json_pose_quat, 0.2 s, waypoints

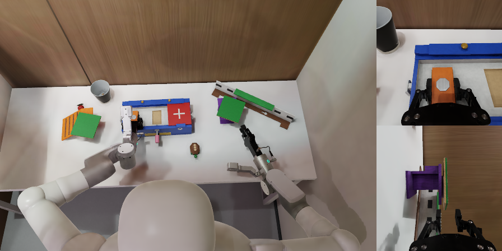R 515 -290 91, 93 37 0, 0 0 100, 24. L 590 182 75, 87 3 -49, 3 -100 0, 36. Camera 1 -25 1228, 43 -2 -90, -3 -100 1
{"right": {"position": [0.515, -0.290, 0.091], "rotation": [0.397, 0.397, 0.587, 0.583], "gripper": 0.024}, "left": {"position": [0.590, 0.182, 0.075], "rotation": [0.008, -0.864, -0.015, -0.502], "gripper": 0.036}}

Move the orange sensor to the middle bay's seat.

{"right": {"rotation": [0.397, 0.398, 0.587, 0.582], "gripper": 0.023}, "left": {"position": [0.588, 0.181, 0.074], "rotation": [0.009, -0.866, -0.015, -0.499], "gripper": 0.027}}
